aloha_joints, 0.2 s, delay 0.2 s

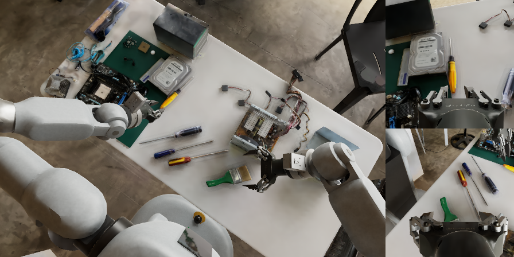R joints 7 47 -63 98 29 -10 -65, 334 -15 152, -34 54 -77, 85 53 0, 95. L joints 12 3 74 -122 -85 10 -26, 373 360 58, 58 -7 -81, -19 -98 -5, 35. Camera 139 45 1148, 21 15 -97, 58 -81 0
[0.208, 0.050, 1.297, -2.121, -1.483, 0.183, -0.446, 0.34, 0.127, 0.825, -1.106, 1.713, 0.511, -0.166, -1.142, 0.93]

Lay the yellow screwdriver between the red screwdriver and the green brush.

[0.201, 0.047, 1.291, -2.110, -1.495, 0.184, -0.447, 0.33, 0.127, 0.825, -1.106, 1.713, 0.511, -0.166, -1.142, 0.93]
